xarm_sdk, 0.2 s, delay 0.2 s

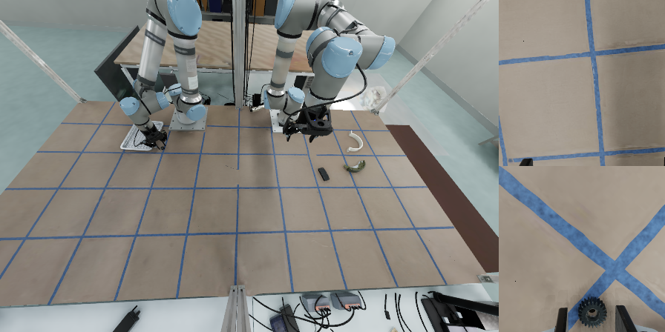R 275 -491 30, -1 0 -100, 65 -76 -1, 36. L 487 246 355, -2 4 -100, -9 -100 -4, 88. Camera 866 9 805, -50 7 -86, 3 100 6
right.set_servo_cartesian([275.2, -490.6, 29.8, -179.7, 0.1, 40.3])
right.set_gripper_position(347)
left.set_servo_cartesian([486.8, 246.3, 354.6, -177.7, 1.4, -5.0])
left.set_gripper_position(844)

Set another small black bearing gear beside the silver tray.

right.set_servo_cartesian([275.4, -491.5, 46.9, -179.7, 0.1, 40.3])
right.set_gripper_position(367)
left.set_gripper_position(850)
